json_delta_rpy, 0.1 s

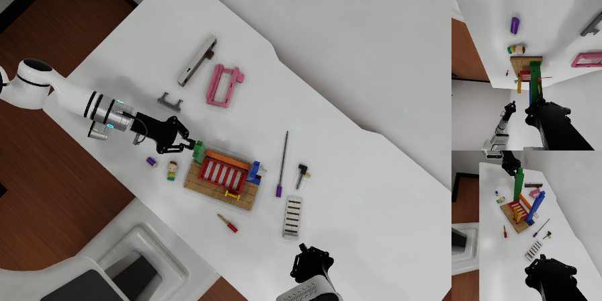R 342 -229 165, 33 37 -87, 94 -21 27, 0. L 337 115 162, 36 -85 -39, 92 40 -1, 11. Camera 319 -14 843, 9 9 -99, 68 -73 0

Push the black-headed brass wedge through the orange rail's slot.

{"left": {"grip": 0.00}}
